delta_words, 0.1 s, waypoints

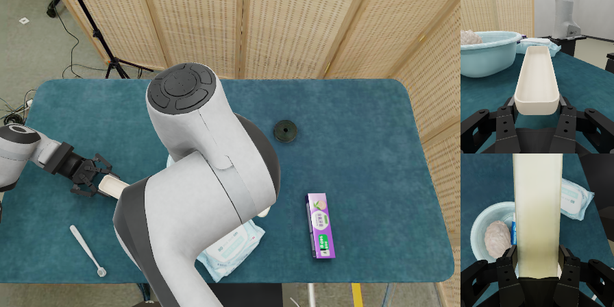R -42 550 158, 2 100 0, -42 1 -91, 50. L -366 805 211, 88 25 -42, -43 0 -90, 45. Camera 856, 0 93 36, 100 0 0

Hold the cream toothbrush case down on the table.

R right 10 up 3 near 7 tipleft 1 close 40 L away 1 ccw 1 close 40
